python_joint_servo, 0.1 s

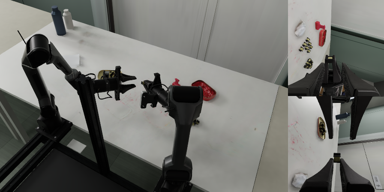R joints 27 103 -36 -43 -57 -59, 320 -3 150, 47 86 -20, 28 7 96, 12. L joints -44 91 -18 -2 -60 -106, 286 51 165, 75 -64 -17, 26 6 96, 33. Camera -400 -388 925, 60 33 -72, 49 -87 0
right.servo_j([0.466, 1.803, -0.637, -0.748, -0.987, -1.026])
right.gripper.move(0.012)
left.servo_j([-0.770, 1.582, -0.307, -0.027, -1.040, -1.843])
left.gripper.move(0.033)

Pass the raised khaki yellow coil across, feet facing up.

right.servo_j([0.461, 1.803, -0.639, -0.750, -1.012, -1.026])
right.gripper.move(0.006)
left.servo_j([-0.771, 1.621, -0.340, -0.009, -1.041, -1.858])
left.gripper.move(0.034)
